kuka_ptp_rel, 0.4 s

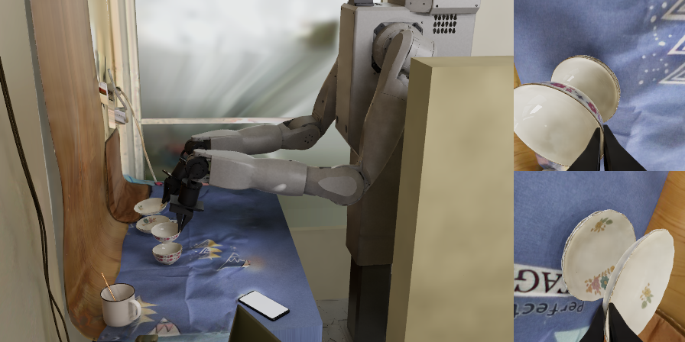R joints -26 -5 25 68 75 4 54, 740 -34 91, 54 25 -80, 73 34 59, 4. L joints 24 14 -12 -77 -74 8 82, 686 240 112, 27 0 -96, -96 1 -27, 3. Torso joints -241. Base. Camera 644 1881 892, -11 -93 -34, -99 12 0

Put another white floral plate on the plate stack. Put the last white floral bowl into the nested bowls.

R: PTP_REL {A1 -0.19, A2 0.09, A3 0.00, A4 -0.15, A5 0.00, A6 0.03, A7 0.00}
R: GRIP(0.0)
L: PTP_REL {A1 0.17, A2 0.69, A3 -0.53, A4 0.13, A5 0.91, A6 0.22, A7 -0.30}
L: GRIP(0.0)
